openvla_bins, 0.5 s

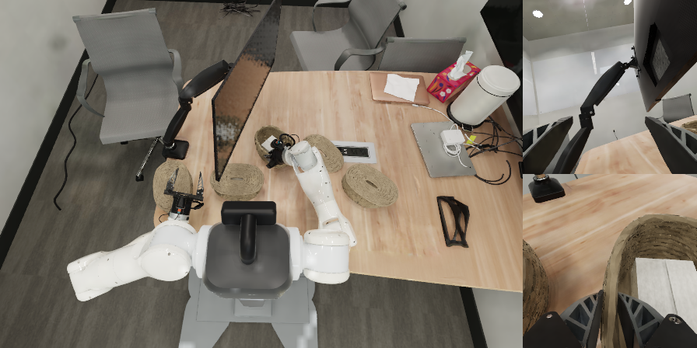R 30 -81 1305, -56 -7 83, 63 -68 37, 13. L -281 -3 1122, 21 -97 10, 96 22 19, 79. Camera 1204, 1 -46 -89

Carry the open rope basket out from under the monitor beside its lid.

137 134 134 128 139 143 0 128 128 128 128 128 128 255
